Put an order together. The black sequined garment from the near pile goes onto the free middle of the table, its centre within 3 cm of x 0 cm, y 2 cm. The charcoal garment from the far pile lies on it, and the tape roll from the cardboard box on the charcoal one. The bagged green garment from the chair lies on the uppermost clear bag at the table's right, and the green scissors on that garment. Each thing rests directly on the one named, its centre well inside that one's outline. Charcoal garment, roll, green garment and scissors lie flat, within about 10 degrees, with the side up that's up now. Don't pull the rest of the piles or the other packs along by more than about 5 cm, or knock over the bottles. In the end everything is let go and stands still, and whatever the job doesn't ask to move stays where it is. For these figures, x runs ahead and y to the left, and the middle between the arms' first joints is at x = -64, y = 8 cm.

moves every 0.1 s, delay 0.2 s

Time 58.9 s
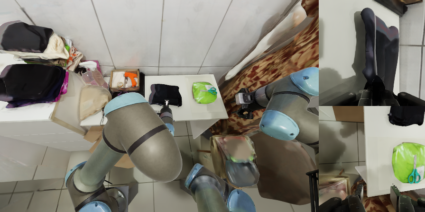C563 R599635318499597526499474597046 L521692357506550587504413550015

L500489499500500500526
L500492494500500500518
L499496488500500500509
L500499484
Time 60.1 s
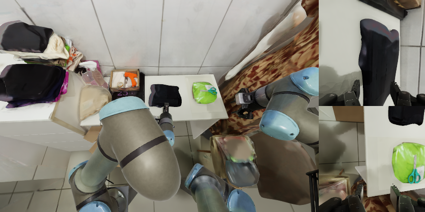C563 R599635318499597526499474597046 L519688346506552585504415552051

L498486492494500500517
L498486493494501500510
L497486494494500500518
L496485494494500500510
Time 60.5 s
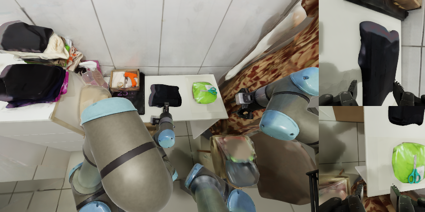C563 R599635318499597526499474597046 L519683344506558582504418557069

L496485494494500500518
L496485494494500501510
L498491496496500500509
L499495498
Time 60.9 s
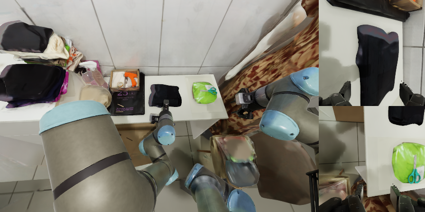C563 R599635318499597526499474597046 L518679342506563577505422563087

L500500500
hold
hold
L497498502
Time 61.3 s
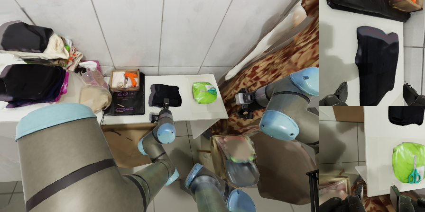C563 R599635318499597526499474597046 L517677342506564576505423564087

L490490511499499501500
L478478523497498502500
L464463534496497502500
L448450539495497501500
L433437540494496500500
L418424537494496500500
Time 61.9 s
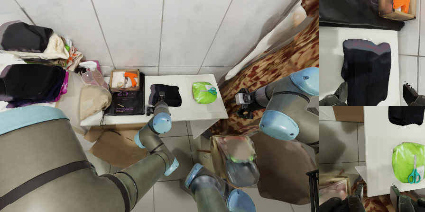C563 R599635318499597526499474597046 L506666353502568573505427568087

L406414528495496500500
L397407514496497500500
L393404498497497499500
L394404482498497499500
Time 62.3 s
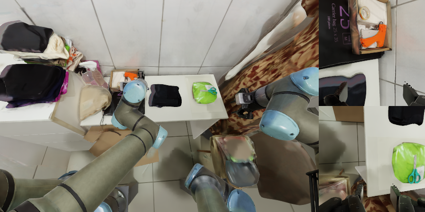C563 R599635318499597526499474597046 L473637364498573568501432573087

L402410469499497499500
L415419460
L432433458500498499500
L450449463
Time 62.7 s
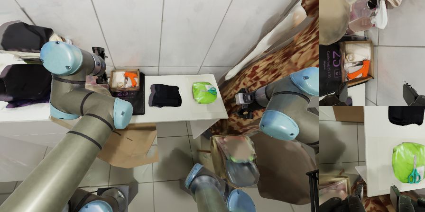C563 R599635318499597526499474597046 L436604355497575566498433575087

L471468475
L488486488
L498496497
hold
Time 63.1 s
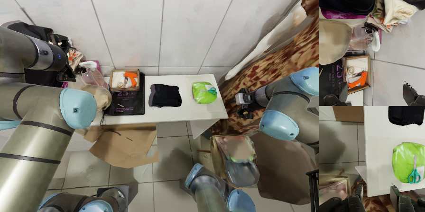C563 R599635318499597526499474597046 L423590345497575566497433575087

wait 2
L498498502
L491494509499500500500
L482489519497500501500
L471486529495500501500
L460484536494500502500
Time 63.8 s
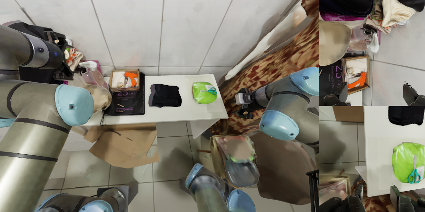C563 R599635318499597526499474597046 L420588348496575566497434575087

L448485541494500501500
L438487543493500501500
L429492542493500500500
L422495539493500500500
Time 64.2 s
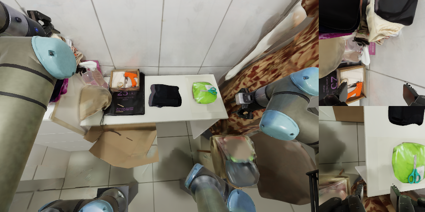C563 R599635318499597526499474597046 L403582363495580560498440580087

L417502533494500499500
L416506526494500498500
L418510519495500498500
L425512512496500498500
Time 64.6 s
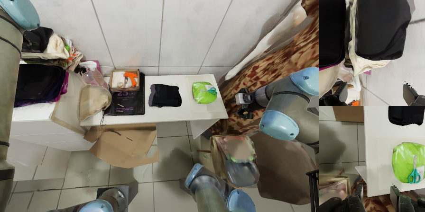C563 R599635318499597526499474597046 L369582377496585552497448585087

L436513507497499498500
L451512503
L470508501
L487505500
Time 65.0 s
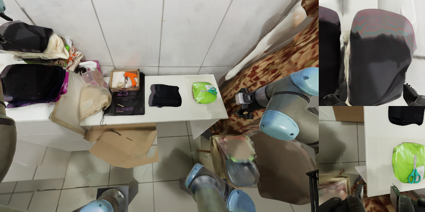C563 R599635318499597526499474597046 L349585380497587550495450587087

L497502500
hold
hold
hold
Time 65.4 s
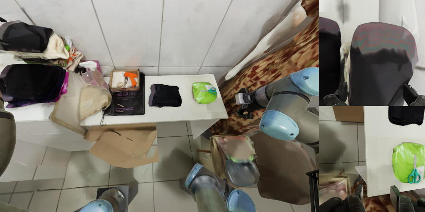C563 R599635318499597526499474597046 L345586380497587550495450587087

L499506500
L498511499
L498514499
L499512498499501500500
L499511498
L499512499
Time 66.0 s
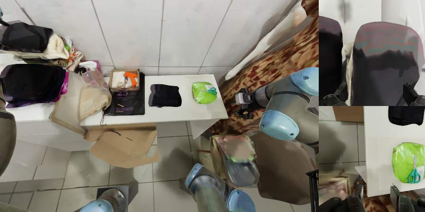C563 R599635318499597526499474597046 L345591379498587549496451587087

L499514500
L499512499
L500511498
L500511498
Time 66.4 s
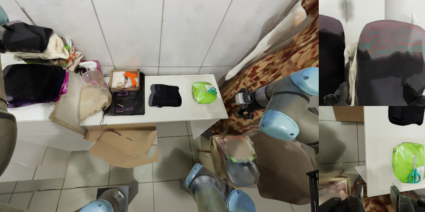C563 R599635318499597526499474597046 L344597379498588548496452587087

L500511499
L500511500
L500507499
L501504499
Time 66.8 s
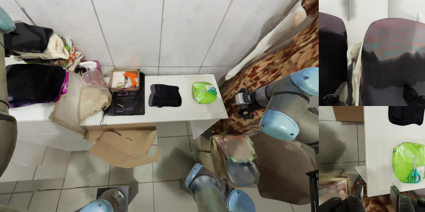C563 R599635318499597526499474597046 L344600379498587549496451587087

L501501495508500500500
L501501492516500501500
L501501489521500501489
L501499490521500501489
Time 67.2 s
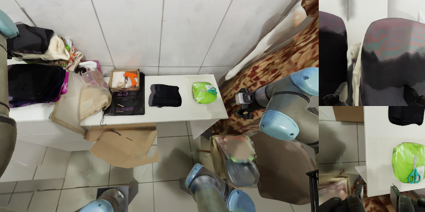C563 R599635318499597526499474597046 L344602378498581559497441580087

L501498491521500501483
L501500491521499501493
L500499492521499501487
L500500491521500501494
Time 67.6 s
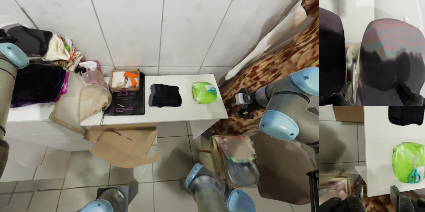C563 R599635318499597526499474597046 L344601375496561579497421561070

L500499492521500501489
L501502493520500501495
L501496496514500500491
L500492498507500500500
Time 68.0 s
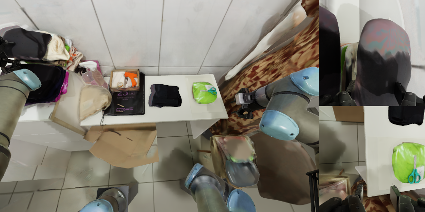C563 R599635318499597526499474597046 L344601372496540591498409540058

L500487500501500500494
L499485500
L500482500500500500491
L500481500501500500493
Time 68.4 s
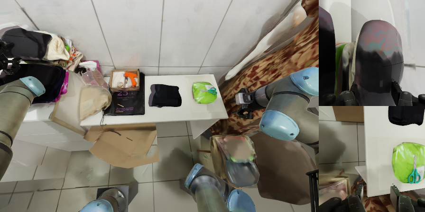C563 R599635318499597526499474597046 L344598372496536593498407536053

L500486500501500500460
L500492500500500500460
L500496500500500500460
L501498499500500500467
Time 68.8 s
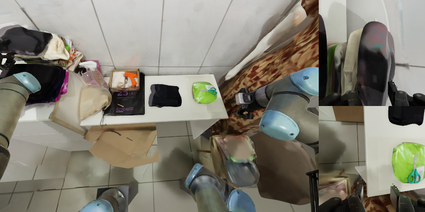C563 R599635318499597526499474597046 L344594372496536593498407536033

L501492498500500500467
L501487497500500500467
L500483497
L500482497
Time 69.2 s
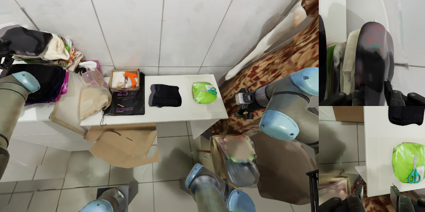C563 R599635318499597526499474597046 L345591372496536593498407536032

L500482497
L501482497
L500482497
L500481497
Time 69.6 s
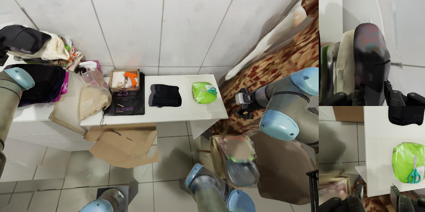C563 R599635318499597526499474597046 L344587371496536593498407536032

L500481497
L501481497
L501487498
L500493498
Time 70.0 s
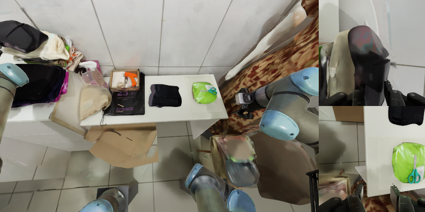C563 R599635318499597526499474597046 L345581370496536593498407536032

L500497499
L500497499
L501497500
L501497500
L500498500
hold
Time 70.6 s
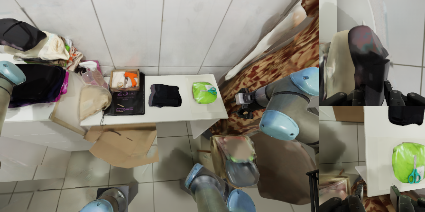C563 R599635318499597526499474597046 L344580370496536593498407536031

hold
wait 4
L508498500
L528494499
L557489496498500499490
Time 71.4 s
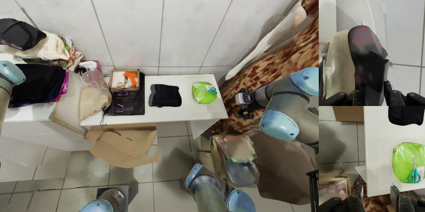C563 R599635318499597526499474597046 L345579370496536593498407536031

L582486490497500499490
L599486479496500499490
L604491466496500499490
L602498454496500500490
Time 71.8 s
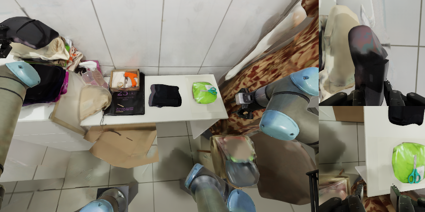C563 R599635318499597526499474597046 L376574364497539592497408539031

L591506445497499500490
L577513441
L560518443
L544520450499500501490
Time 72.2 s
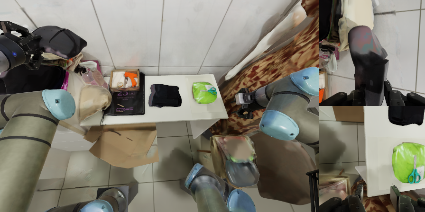C563 R599635318499597526499474597046 L408576344496542591497409542031

L529518461
L516513476
L507508490
L501504498
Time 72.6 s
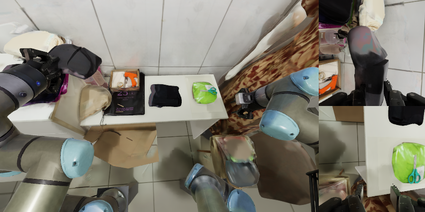C563 R599635318499597526499474597046 L418581331496542591498409542031

L500502500
L500502500
L500502500
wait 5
L503503505
L512511518499501499490
L527523535
L545537551498502499490
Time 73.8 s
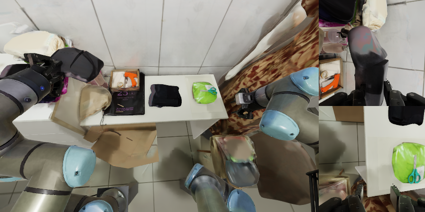C563 R599635318499597526499474597046 L420583332496543590498410543030

L563549560498502499490
L579561562497502499490
L594570557498503499490
L606577546498503500490
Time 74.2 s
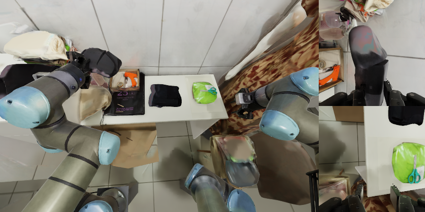C563 R599635318499597526499474597046 L445603355499545589498411545030

L613583533499503501490
L614584516500503501490
L608582501502504501490
L597576488502504501490
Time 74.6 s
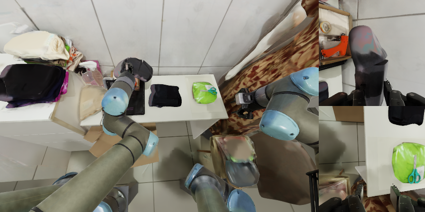C563 R599635318499597526499474597046 L481629366502546589500411546030

L583568481502503501490
L567557477502503500490
L548542479503502500490
L528526486
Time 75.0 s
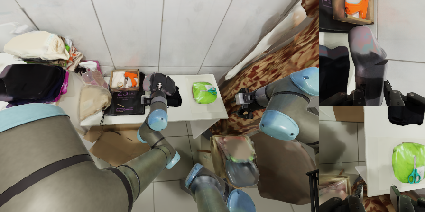C563 R599635318499597526499474597046 L516656358506543590503410543030

L511511494
L503503499
hold
hold
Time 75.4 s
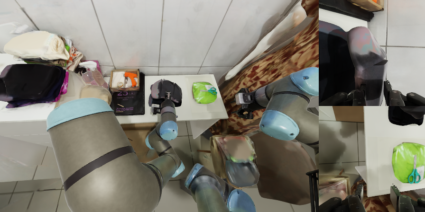C563 R599635318499597526499474597046 L520661356506542590503409542031

hold
L500506501499501500490
L500511502
L500515503
L500514503499500500490
L499514503
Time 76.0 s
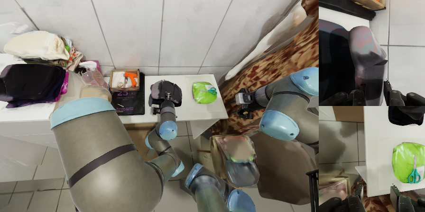C563 R599635318499597526499474597046 L521664356507543590503410543030

L499514502498500500490
L500515502
L500514503498500500490
L500515503
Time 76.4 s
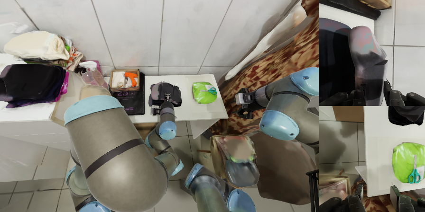C563 R599635318499597526499474597046 L520669357507545589504411545030

L499514503498500500490
L500515502
L500514502
L500515501
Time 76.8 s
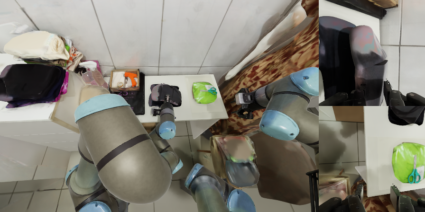C563 R599635318499597526499474597046 L520674358507547588504411546030

L499515501
L499515501
L500515501
L500515501
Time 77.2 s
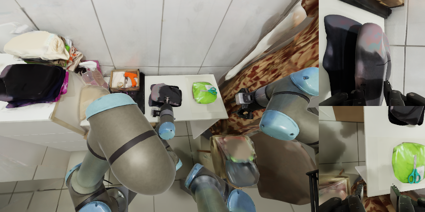C563 R599635318499597526499474597046 L520680358507547588504411546030

L500515500
L499509500499500500516
L499503499499500501516
L500497500499500501531
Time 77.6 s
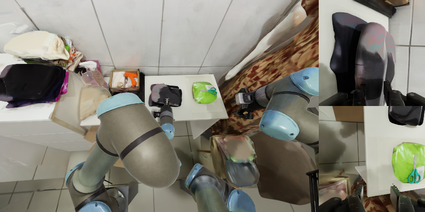C563 R599635318499597526499474597046 L521684358507546588503411546033

L500491500500500500525
L500492495500501500515
L499496489
L499500485
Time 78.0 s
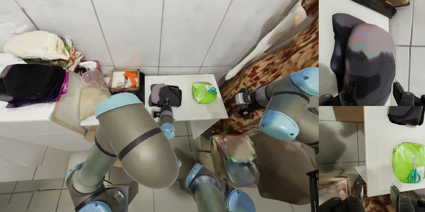C563 R599635318499597526499474597046 L520682358507547588504412547061

L499499485
L499499485
L499499485
L499499485
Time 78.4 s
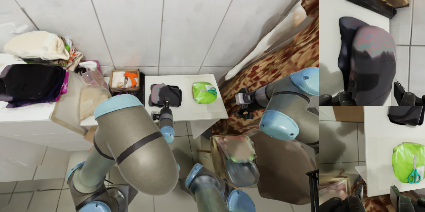C563 R599635318499597526499474597046 L520682352507547588504412547062

L499499485
L498497485499499499500
L498495485497498498500
L497492487495496496500
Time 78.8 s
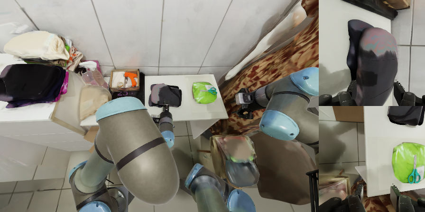C563 R599635318499597526499474597046 L519682346507548588503412548062

L497490489494495494500
L496488493493494493500
L496487495492494492500
L495486497491494492500
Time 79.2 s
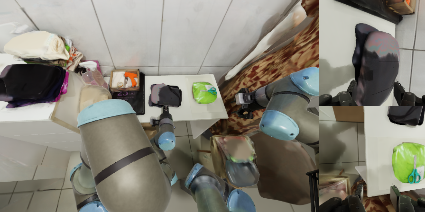C563 R599635318499597526499474597046 L518678343505554584494416554062

L495486497491493492500
L496485497492493492500
L496485497492493492500
L496485498491493492500
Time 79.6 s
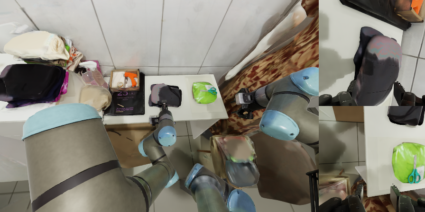C563 R599635318499597526499474597046 L517674341503562578483423562062

L495485498491493492500
L496485498491493492495
L496486497492494492500
L496486498492493492495
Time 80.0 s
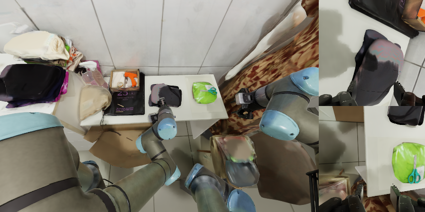C563 R599635318499597526499474597046 L515668340503571570469434568060

L495486497492493492500
L497490499494495494500
L499495499497499497500
hold
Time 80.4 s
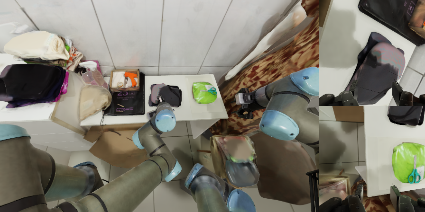C563 R599635318499597526499474597046 L514664340505577564459443571057

hold
hold
hold
L498500503499498500500
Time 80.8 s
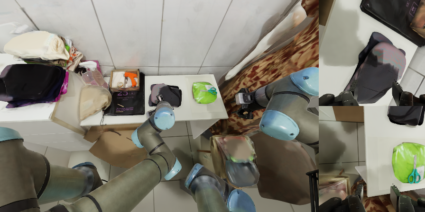C563 R599635318499597526499474597046 L514664340505577564459444571057

L494502512497495499500
L487503525493489498500
L478506537490484496500
L468506547487479495500
L457507553484475493500
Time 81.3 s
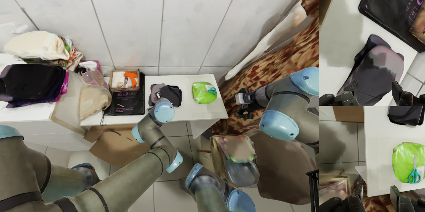C563 R599635318499597526499474597046 L508665349499582557446452569057

L446505556482471492500
L434503555482468491500
L424501551482467490500
L417499545482466490500
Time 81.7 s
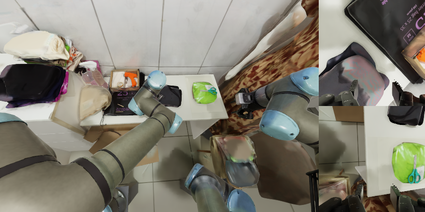C563 R599635318499597526499474597046 L491666367491592538423470556057

L414497537483466489500
L416495528485467490500
L423494519487471490500
L434494512489475492500
